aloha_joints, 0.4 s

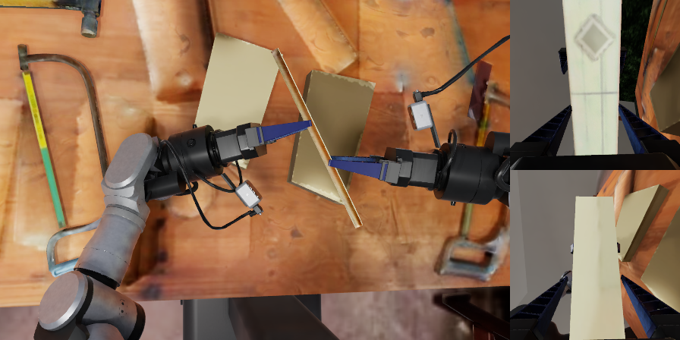R joints -22 -51 19 -109 -114 54 -77, 349 -32 203, 20 94 -28, 14 -31 -94, 103. L joints -32 32 -37 -60 -12 -71 131, 405 10 193, 16 -93 34, 14 -32 -94, 88. Camera 297 200 850, 6 -16 -99, -1 -99 15
[-0.559, 0.556, -0.639, -1.041, -0.218, -1.235, 2.290, 0.85, -0.393, -0.884, 0.328, -1.909, -1.993, 0.936, -1.343, 0.99]

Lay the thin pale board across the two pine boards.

[-0.552, 0.624, -0.643, -1.114, -0.227, -1.178, 2.242, 0.45, -0.438, -1.001, 0.220, -1.843, -2.040, 1.067, -1.451, 1.00]
